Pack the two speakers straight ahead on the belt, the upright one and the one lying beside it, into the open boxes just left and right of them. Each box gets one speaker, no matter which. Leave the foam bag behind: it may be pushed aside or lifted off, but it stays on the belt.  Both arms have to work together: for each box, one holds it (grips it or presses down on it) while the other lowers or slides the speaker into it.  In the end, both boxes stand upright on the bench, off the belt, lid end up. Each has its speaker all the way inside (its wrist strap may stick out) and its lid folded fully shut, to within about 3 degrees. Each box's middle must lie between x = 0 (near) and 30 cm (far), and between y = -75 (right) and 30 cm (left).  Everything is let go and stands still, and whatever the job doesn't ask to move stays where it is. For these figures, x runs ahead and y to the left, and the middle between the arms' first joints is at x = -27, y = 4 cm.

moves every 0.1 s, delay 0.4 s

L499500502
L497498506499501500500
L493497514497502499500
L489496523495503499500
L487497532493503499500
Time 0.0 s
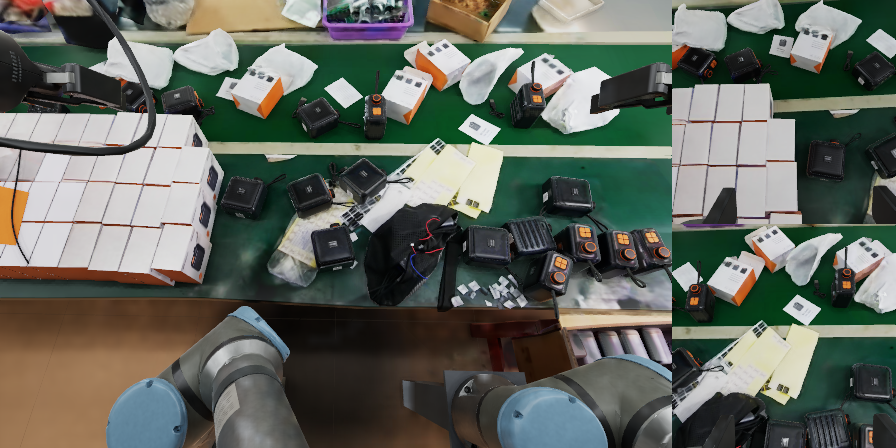C567 R589582325499586551600502499088 L422581328501586551600502496087

L485499540492504499500
L484503549491505499500
L484510558490505500500
L487517566489506500500
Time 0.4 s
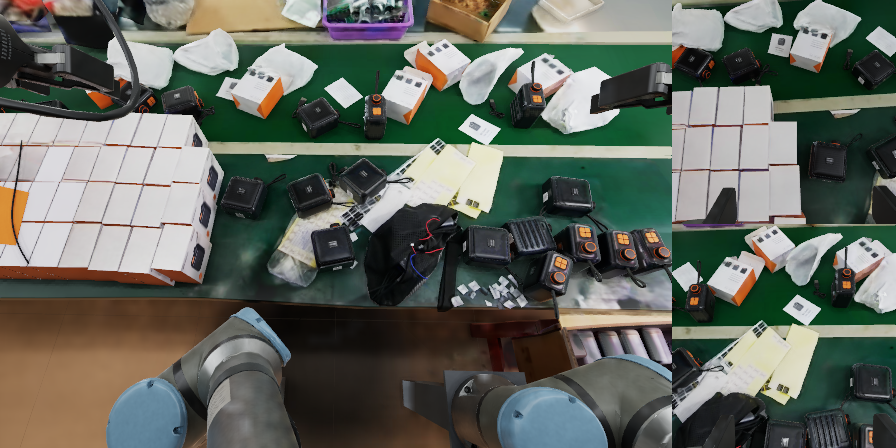C567 R589582325499586551600502499088 L419580335503589546600500493087

L490526573489506501500
L495535578488507501500
L501545582488507502500
L507555583488508502500
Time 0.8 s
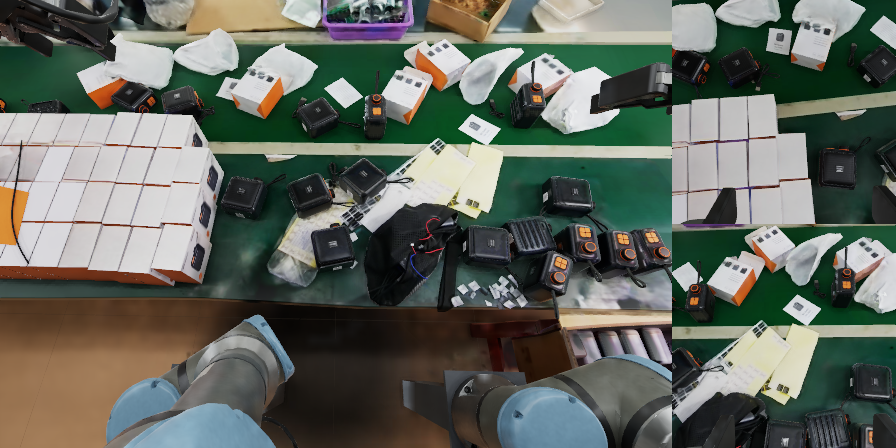C567 R589582325499586551600502499088 L413583355506594535599499487087

L514565582488508503500
L522573578488508503500
L528578573488508504500
L533582565489508504500
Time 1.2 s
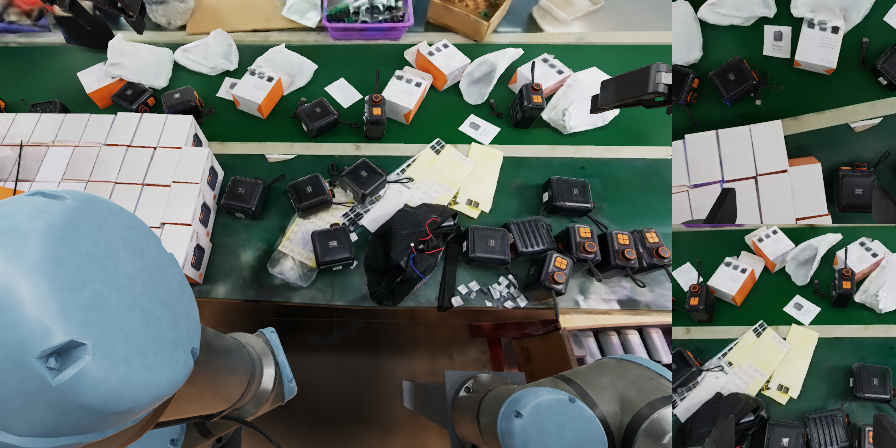C567 R589582325499586551600502499088 L412598385507598520597498478087

L535582557490508505500
L537581548491507504500
L535575538492506504500
L533568529494506504500
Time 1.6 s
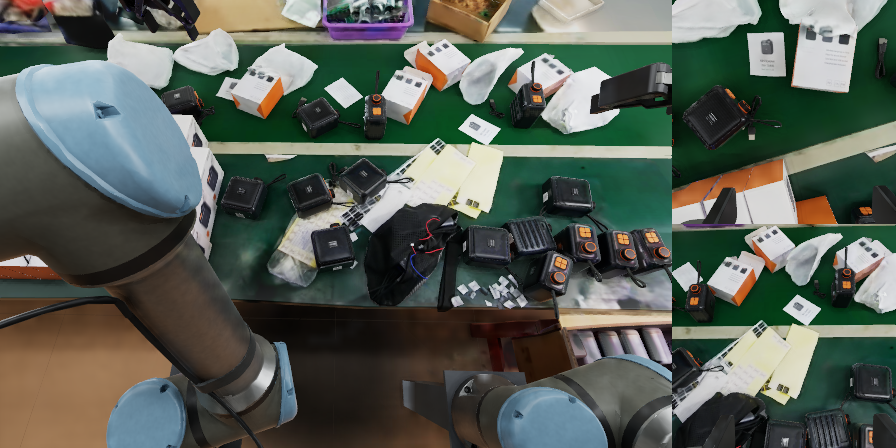C567 R589582325499586551600502499088 L421626412504600504595498468087

L528556521495505504500
L521543515496504503500
L513526509497502501500
L506512503
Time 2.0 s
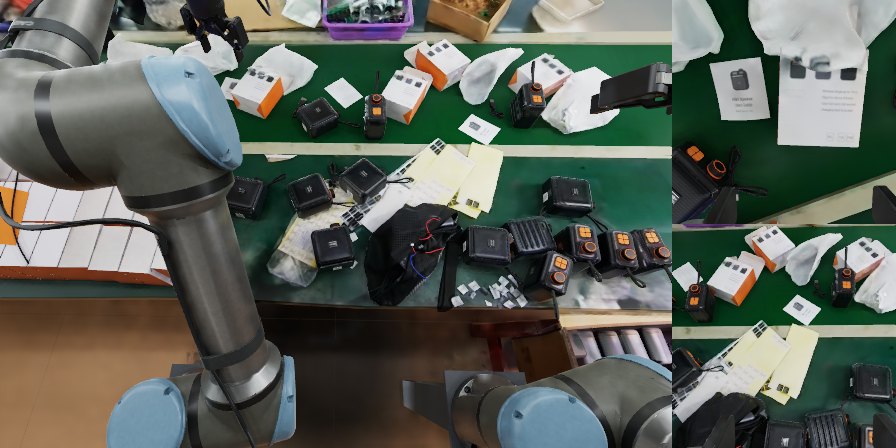C567 R589582325499586551600502499088 L433653427498600494592499460087

L502503501
hold
hold
hold
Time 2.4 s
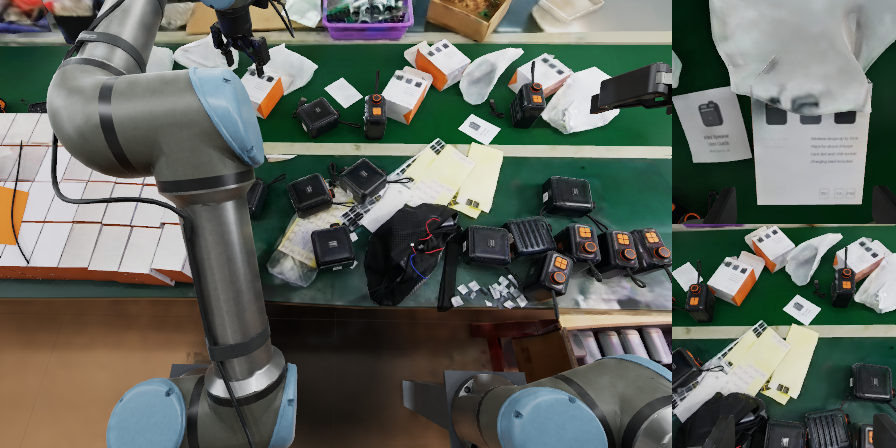C567 R589582325499586551600502499088 L439665431496599490590500457087

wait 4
R496504501501499500500 L503505502501500500460
R493507502502498500500 L505510504501500500460
R490510503503497501500 L506514505502500499460
R490510503503497501500 L506514505501500499460
R489510502503497501500 L506513505502500499471
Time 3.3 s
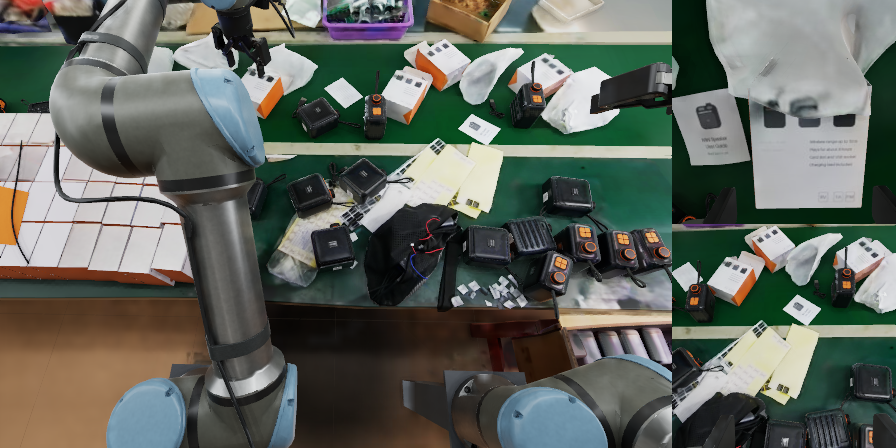C567 R589582325499586551600502499088 L439665432496599490590500457087

R489510502503497500500 L506512506502500500482
R490509502504497500500 L507510508502500500495
R490510503504497500500 L507507511
R490510503503497501500 L507503513501500499500
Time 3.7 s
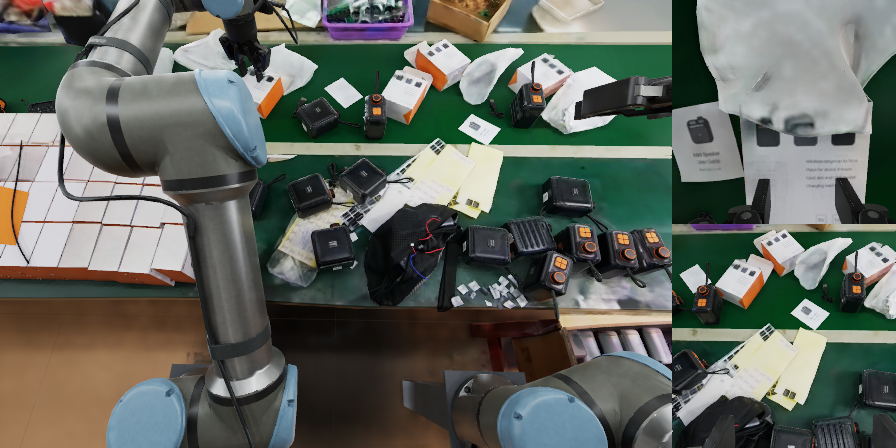C567 R585586326496584554600503503088 L442670434497600492590500457033

R489510503503497501500 L506501514
R489510502503497501500 L506500514
R489510502503497500500 L506501514501500500500
R490510502503497500500 L507501513
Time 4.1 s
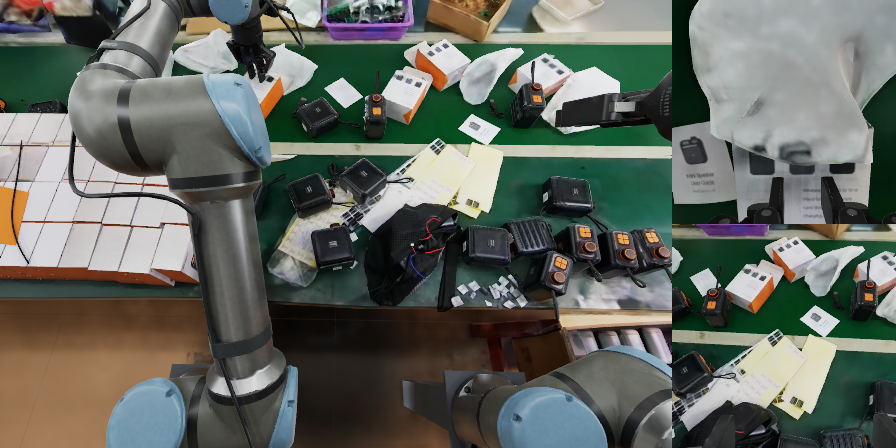C567 R582589327494582558600503506088 L444673437497600494590500457028

R490509503503497500500 L507501513502500499500
R490509502503497501500 L507501514
R490510503503497501500 L506501514
R489510502503496501500 L506500514
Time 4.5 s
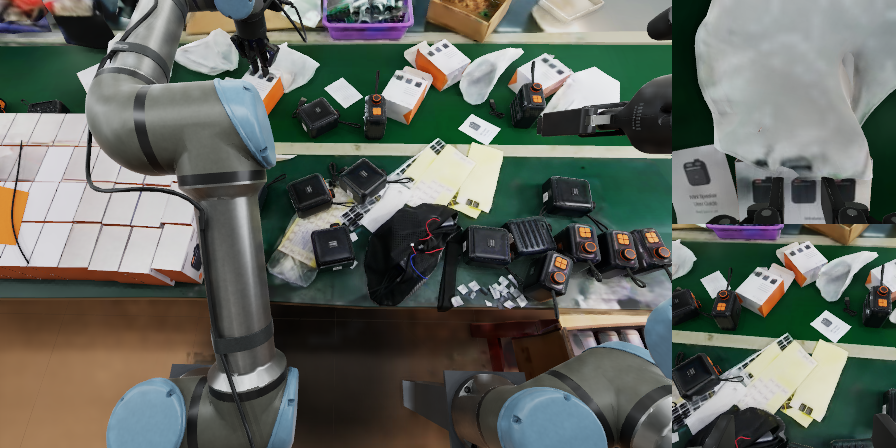C567 R578593327491580560599503510088 L446673442498600495590500457028

R489510503503496500500 L506500514501500499500
R489509502503497500500 L507501514
R490510502503497500500 L507501514
R490510502503497501500 L499501510501500500500
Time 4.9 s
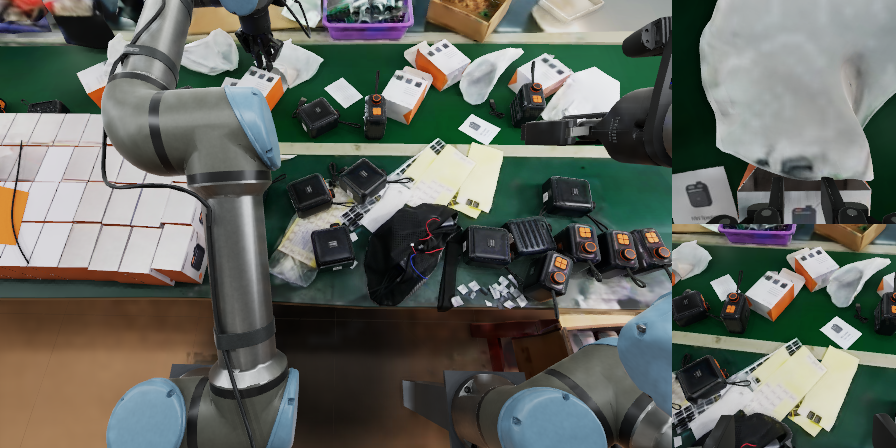C567 R574597328488577563599504514088 L449673447498600497590500456028

R490510503503497501500 L490501506
R489510503504497501500 L484501503
R489510502504497500500 L483498504501499500500
R490510502503497500500 L484500503
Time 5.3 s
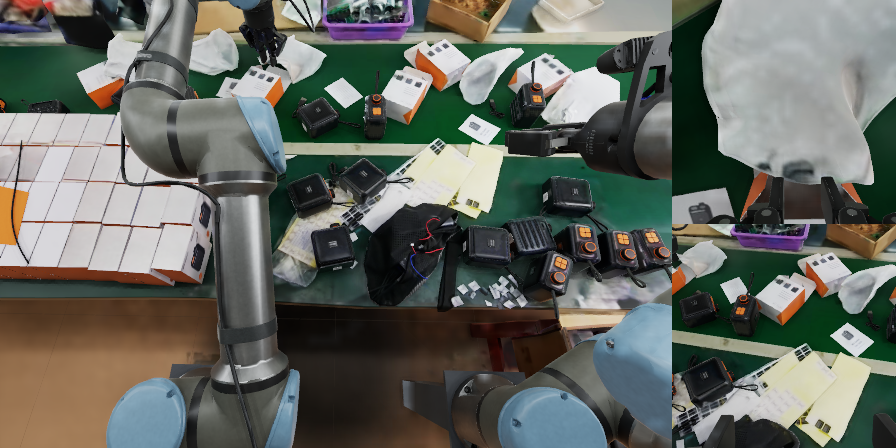C567 R570600329485575565598503519088 L451673452499600498590500456028

R490509502503497500500 L484501503501500499500
R490510503503497501500 L486505503
R489510502503497501500 L489509503
R489510502503497501500 L492510503
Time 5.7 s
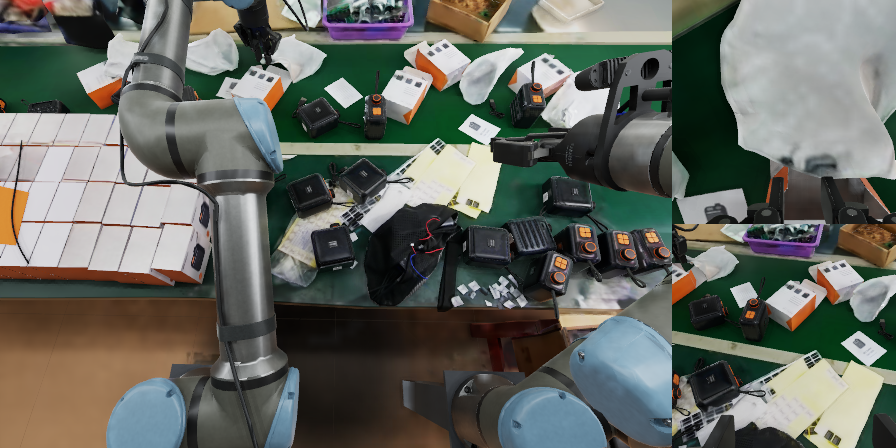C567 R567604330482572568597503522088 L445673453499600499590500457028

R489510502503497500500 L494514502
R490510503503497500500 L495516501499499501500
R490510503503497500500 L495516501
R489511503503497500500 L495516501
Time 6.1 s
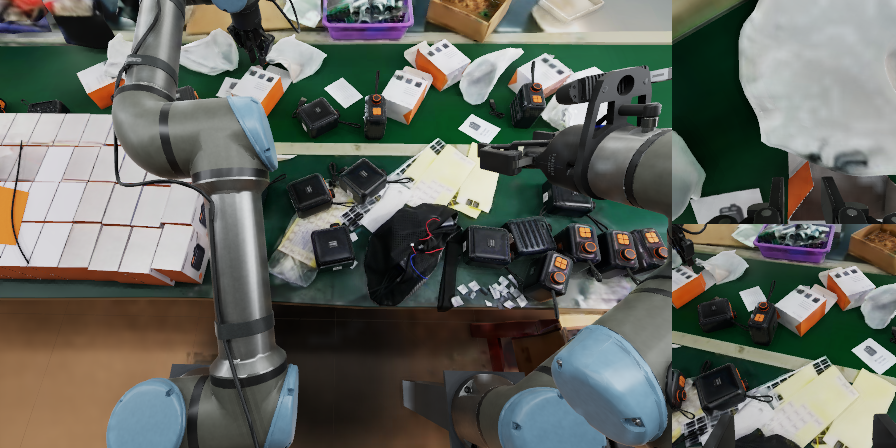C567 R563608331479569569597503526088 L441676454500600499590500456028

R489511502503497500500 L495515502
R490510502503497500500 L495510495497500501500
R490510502503497501500 L496505489495500503500
R493507502502498501500 L497500489496500502500
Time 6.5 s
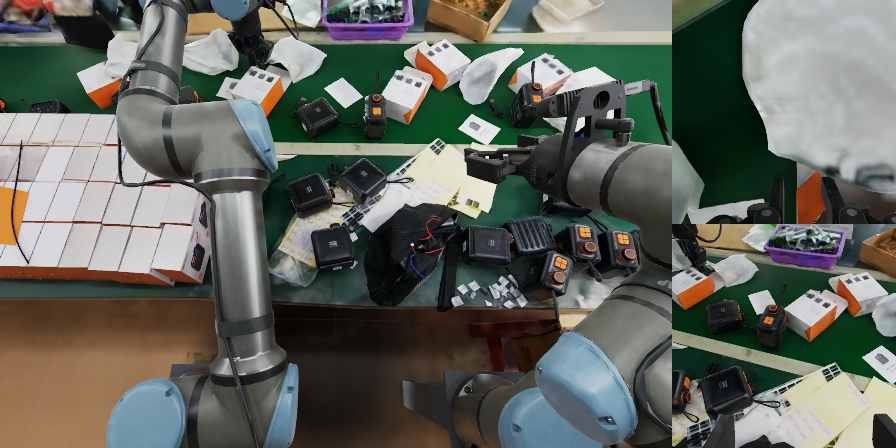C567 R559611332476566571595502530088 L440681455500600499590500457028

R494506502502498500500 L499500491497500502500
R494506502502498500500 L498498490497500502500
R493507501 L498498489496500503500
R493507501501498500500 L499498490496500502500
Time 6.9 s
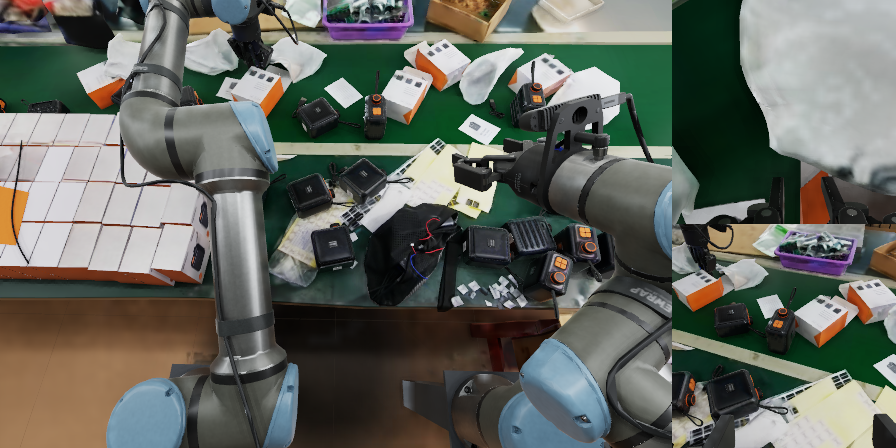C567 R556615333473563573594502533088 L439684452497600494590500457028

R494506501501498500500 L499498492496500502500
R494506502502498500500 L498500492496500502500
R495505501 L498500493497500502500
R495504501501499500500 L499500493
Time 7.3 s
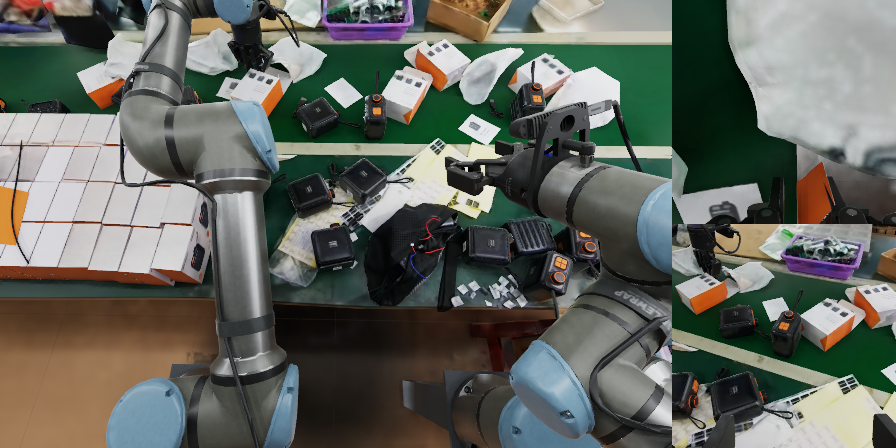C567 R554616333472562574594501535088 L439684449495599490590500457028

R496504501501499500500 L499500493498500501500
R496504501 L499497494
R497504501501498500500 L499497495498500501500
R497503501 L499499495498500501500
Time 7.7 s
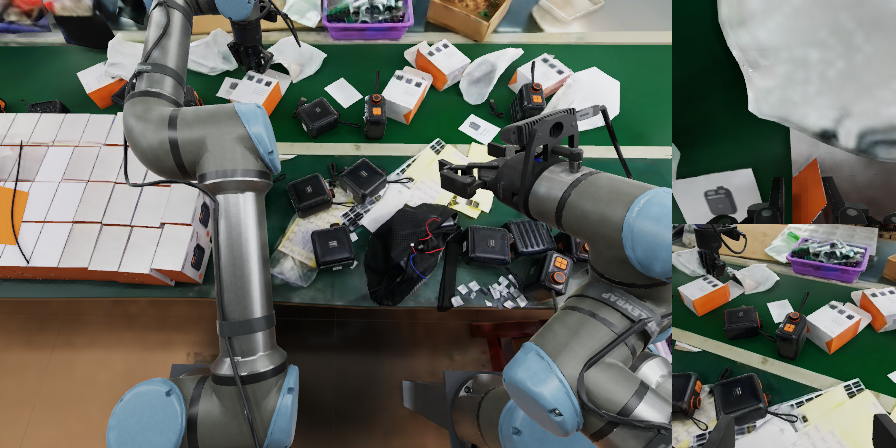C567 R552618333470560574593501537088 L438684446493599485590500457028

R498504500 L499497497
R498503500 L499501497498500501500
R498502500501500500500 L499500497
R498502501 L499498498
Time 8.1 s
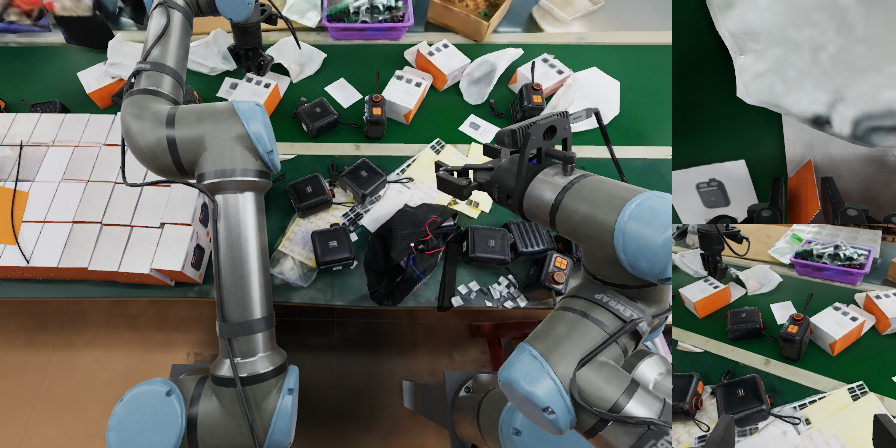C567 R550619334469559574592500538088 L438683444492598483590500456028

R498502500501499500500 L499500496499500501500
R498502500 L499497498
R498502500 L499497497499499501500
R498502501501499501500 L500498497
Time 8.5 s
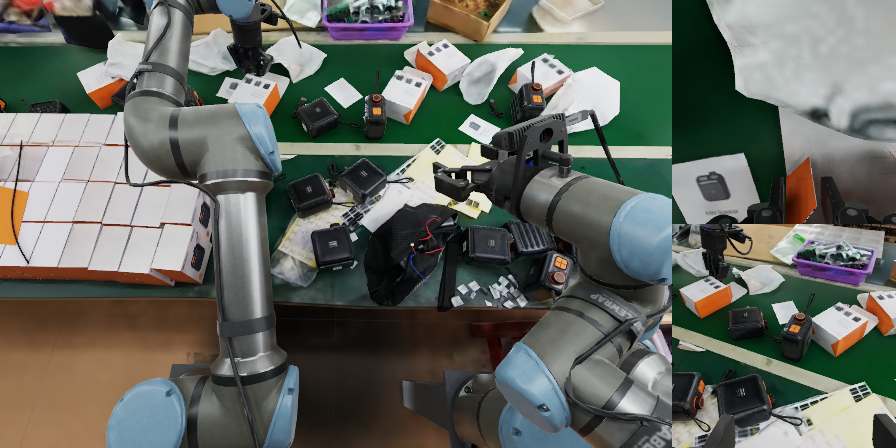C567 R550620334469559575592500539088 L438684443492598481590499456028

R498502501 L499497498499500501500
R498503500 L499499497
R498503500 L499498498
R498502500 L499500497499500501500
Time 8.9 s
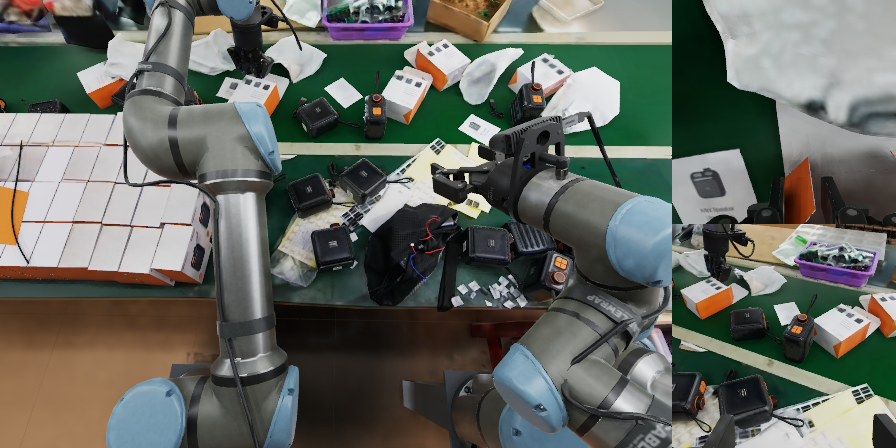C567 R549621334468558575592500539088 L438684442491598480590500457028

R498502501 L499497498
R499502500 L499497498
hold
L500496501
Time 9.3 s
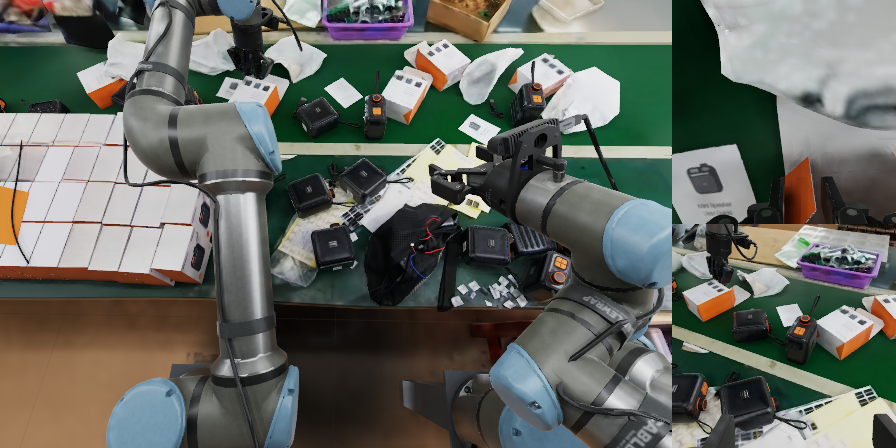C567 R548621334467557575592500540088 L438684441490597479590500456028

L500497501
L500497501
hold
hold
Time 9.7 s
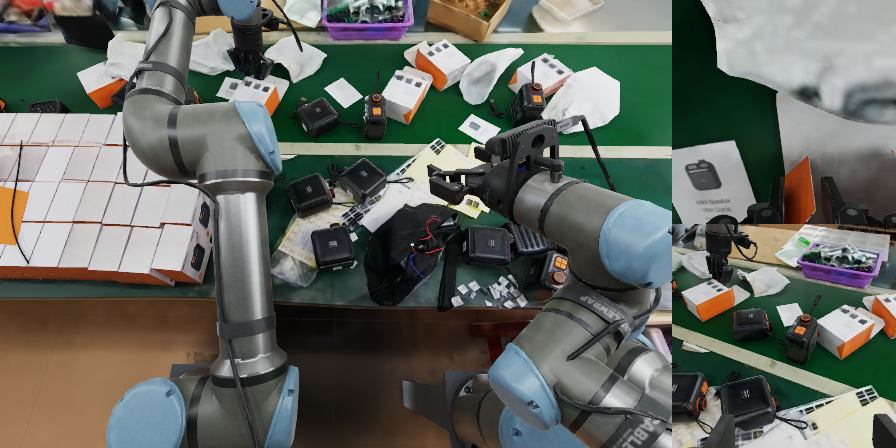C567 R548622334467558575592500540088 L438684440490597478590500456028

L499499500499500500472
L499499500499500500472
L499500500500500500473
L499501500500500500488
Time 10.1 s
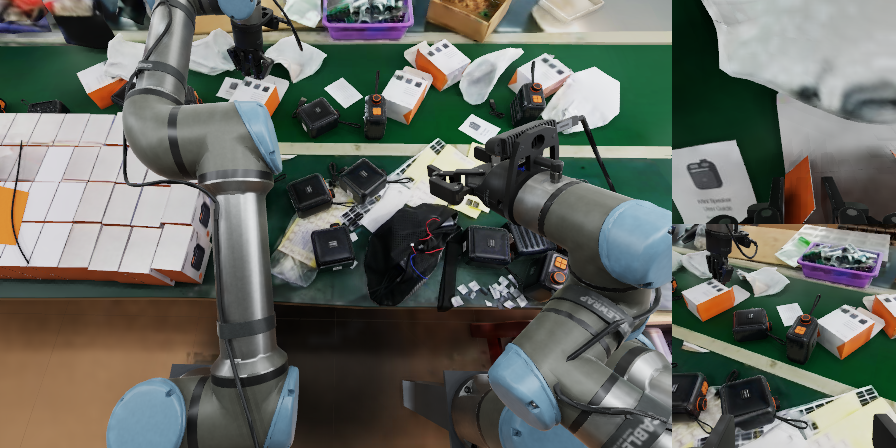C567 R548622334467558575592500540088 L438684440490597479590500456028

L498495498501500500500
L497490495502500499500
L497486494505499498500
L497482496507499497498
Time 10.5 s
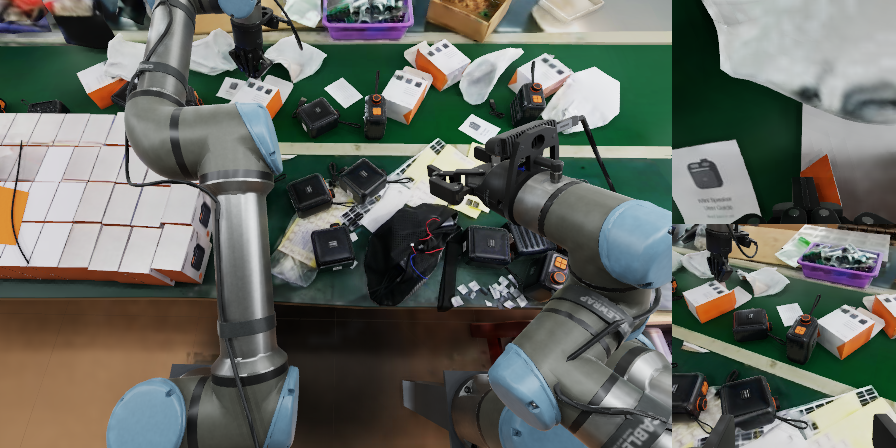C567 R548622334467557575592501540088 L438683440490597478590500456002

L498482498508500496498
L498482499509500496498
L498482500510500495498
L498482500510500496498
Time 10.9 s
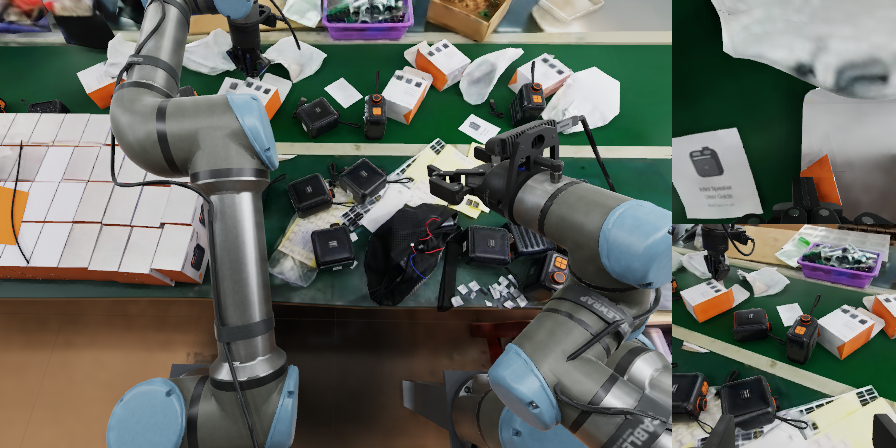C567 R548622334467557575592501540088 L437680438492598483590500457002

L499482499510501495498
L500482499511501494498
L502482498512502492498
L503482499513503491498
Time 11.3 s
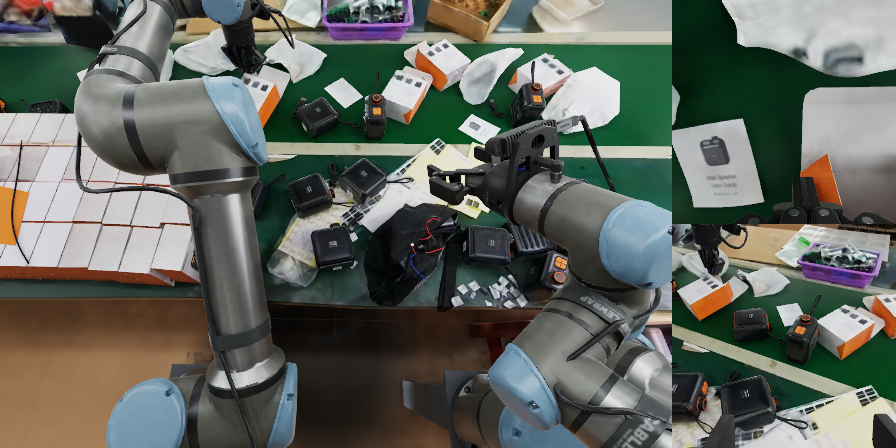C567 R548622334467557575592501540088 L437674438498600494590500457002

L504482498514505491498
L503482498514505491498
L503483498514505491498
L503483499514504490498
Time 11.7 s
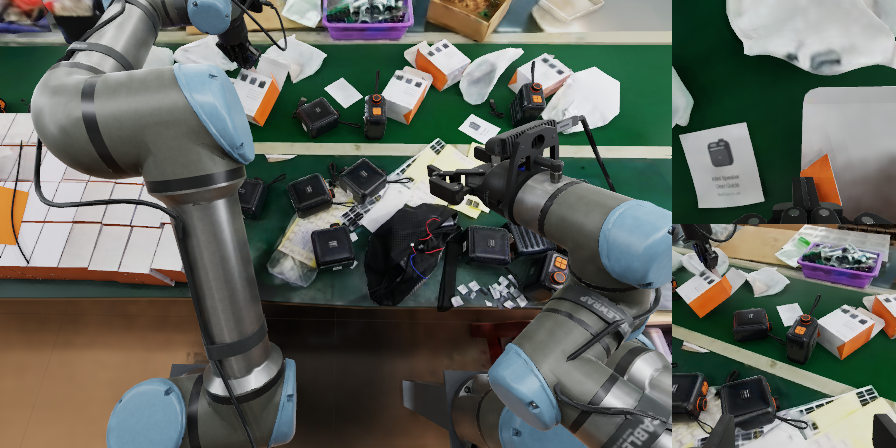C567 R548622334467557575592501540088 L438669437506599508589498454002

L504483498515504490498
L504482498515504490498
L504482497514504491498
L503482498514504491498
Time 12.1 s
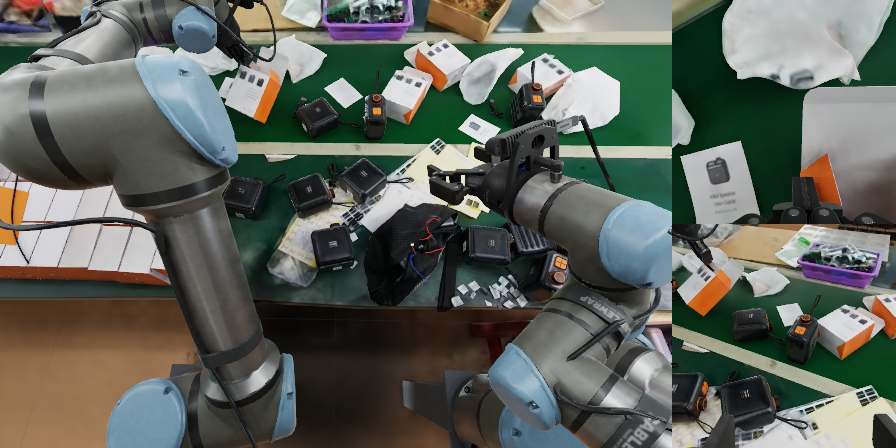C567 R548622334467557575592501540088 L440664437519595525585496448002

L504482497514504491498
L503482498514505490498
L504482497514505490498
L503483498514504490498
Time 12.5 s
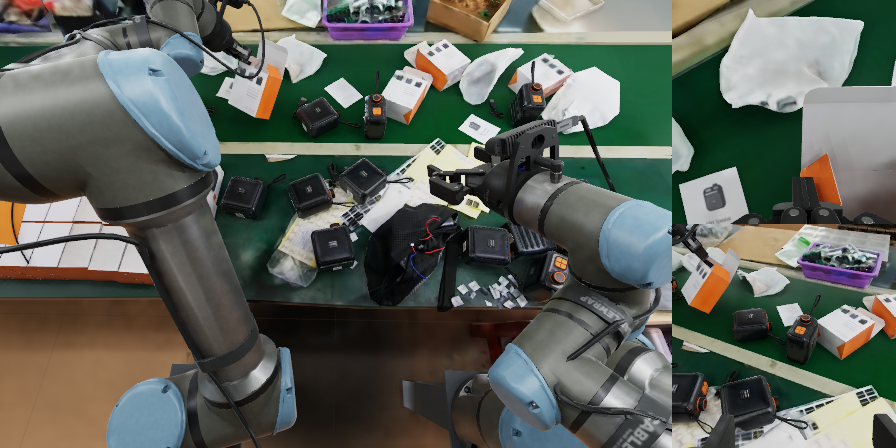C567 R548622334467557575592501540088 L441658436532586540582496443002

L504482497514504491498
L503482497514504491498
L504482497515505491498
L504483497514504490498
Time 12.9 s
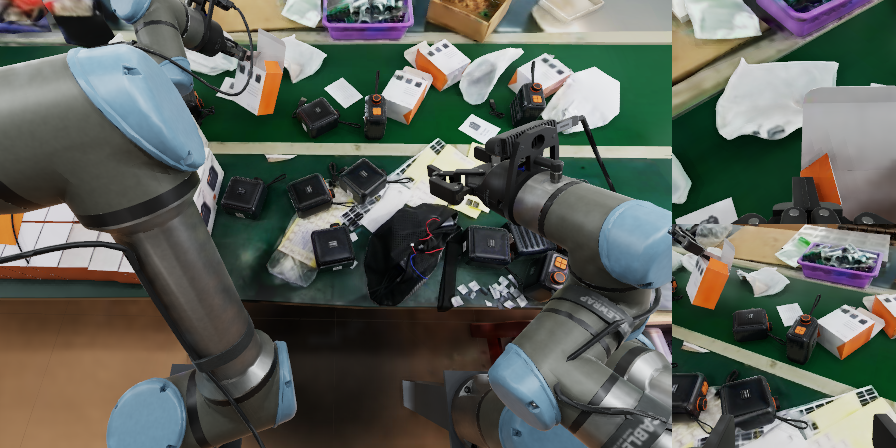C567 R548622334467557575592501540088 L443652435545573552578497438002

L502490498509503494498
L500497499503501497498
hold
hold
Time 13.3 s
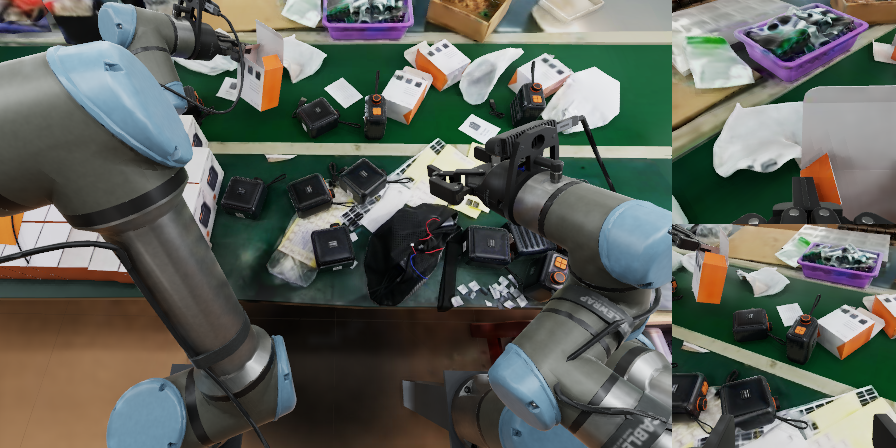C567 R548622334467557575592501540088 L445645434556556561574500433002

hold
hold
L508498497
L532491489502502499498
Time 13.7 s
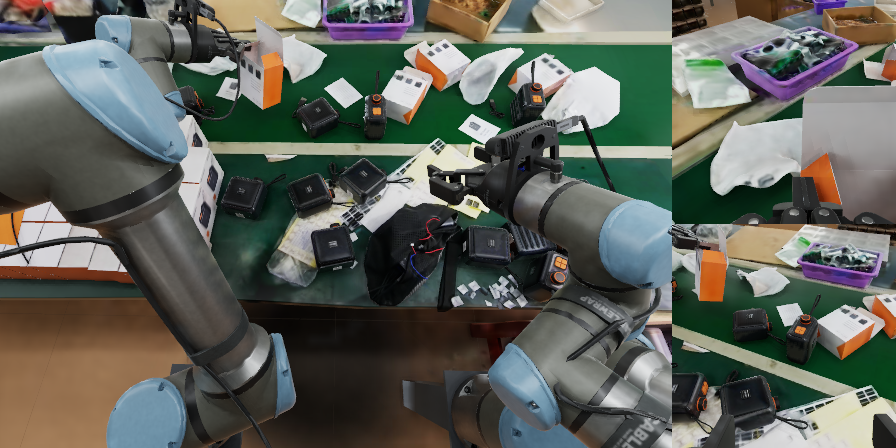C567 R548622334467557575592501540088 L445645434558553562573500432002

L567482475505506497498
L599471459507509494498
L619466440508512492498
L628462422508514491498
L583475444506510494498
